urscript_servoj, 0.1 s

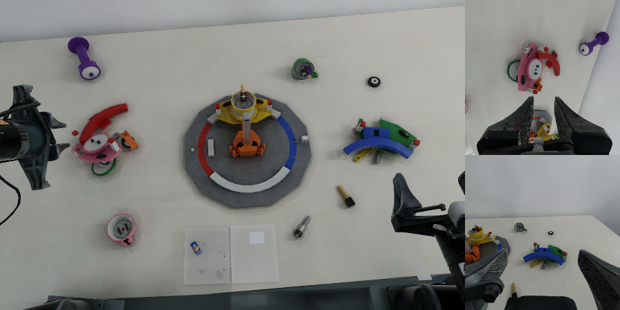R joints -4 1 0 7 19 -7, 181 -305 187, 97 -1 -22, -2 -100 -3, 100. L joints 17 77 -46 -21 37 -68, 308 321 177, 52 -9 -85, 85 7 51, 31. Camera 2 0 695, 43 2 -90, -4 -100 -4
servoj([-0.0646, 0.0120, -0.0008, 0.1289, 0.3292, -0.1170]) # right
rq_move(0) # right
servoj([0.3023, 1.3442, -0.7957, -0.3607, 0.6489, -1.1817]) # left
rq_move(176) # left

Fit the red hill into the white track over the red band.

servoj([0.3471, 1.4737, -0.8830, -0.4559, 0.6946, -1.2597]) # left
